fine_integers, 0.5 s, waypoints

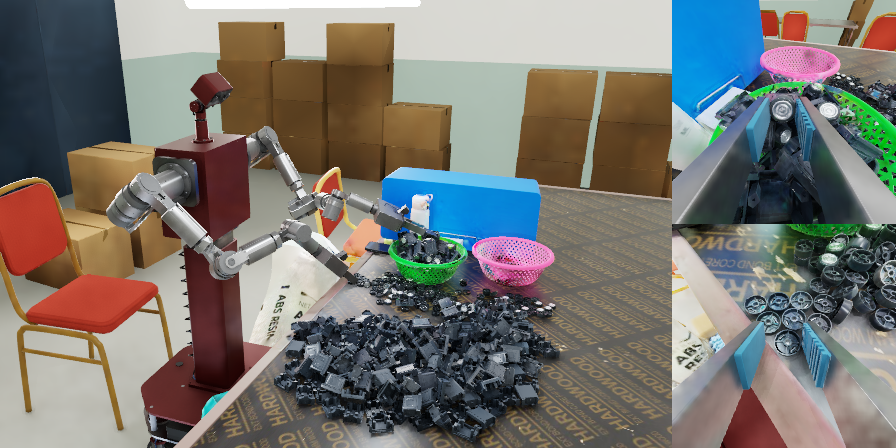R 467 85 21, 48 53 -70, 74 -67 0, 33. L 659 252 156, 87 29 -41, 32 -95 1, 23. Camera 1034 -1616 863, -32 88 -34, 94 34 0
46748,8499,2144,-24162,-10658,-10073,3331,65891,25152,15603,-24645,-4109,-16053,2297

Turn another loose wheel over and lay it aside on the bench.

46861,8460,2042,-24178,-10697,-10036,0,65873,25163,15493,-24684,-4090,-15957,3618
